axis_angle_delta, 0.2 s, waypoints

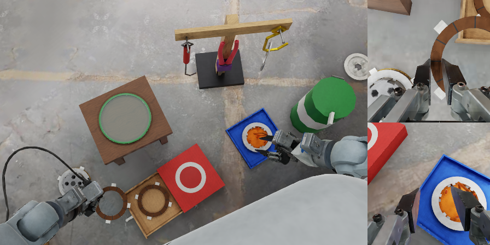R 211 -270 106, 47 44 -77, 68 -73 0, 39. L 278 242 81, 15 -37 -92, -97 -25 -6, 13. Camera 123 30 1200, 22 -10 -97, -40 -92 0

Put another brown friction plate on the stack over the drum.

right position: 0.0 0.0 0.0; rotation: 0.56 -0.83 0.03 0.1; gripper: 4.0
left position: 1.8 1.4 -0.2; rotation: 0.69 -0.18 -0.70 2.0; gripper: 0.0
